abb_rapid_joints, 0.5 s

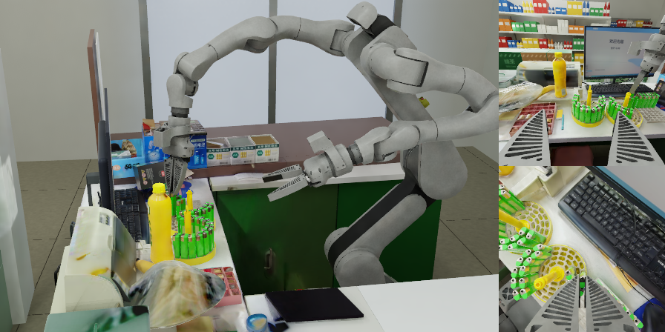R joints 54 4 -137 -47 112 -54 23, 611 0 112, 12 16 -98, 75 -66 -1, 9. L joints 128 -3 -8 -164 -5 17 -6, 340 249 210, 93 -2 -36, -2 -100 1, 118. Camera 567 1780 839, -10 -93 -34, -99 11 0
T_ROB_R: MoveAbsJ [53.8,3.6,-137.2,-47.3,112.4,-54.4,22.8], vmax, fine, tool0;
T_ROB_R: g_MoveTo 8.6;
T_ROB_L: MoveAbsJ [128.2,-3.5,-7.8,-164.0,-5.3,17.2,-6.4], vmax, fine, tool0;
T_ROB_L: g_MoveTo 118.4;

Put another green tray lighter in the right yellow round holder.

T_ROB_R: MoveAbsJ [53.2,3.6,-137.3,-47.1,112.4,-54.0,22.5], vmax, fine, tool0;
T_ROB_R: g_MoveTo 0.0;
